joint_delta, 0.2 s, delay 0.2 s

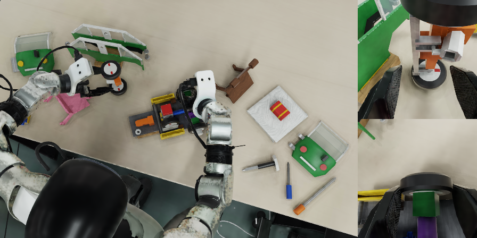R joints -57 -16 13 30 27 57 27, 397 -17 34, 45 63 -63, 57 -75 -34, 52. L joints -42 75 -56 20 -64 -6 -39, 343 196 58, 58 -65 -49, -75 -66 -3, 51. Camera 55 -128 928, 28 11 -95, 36 -93 0

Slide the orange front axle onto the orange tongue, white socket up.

R500500500500500500500459 L477456489528522515514499
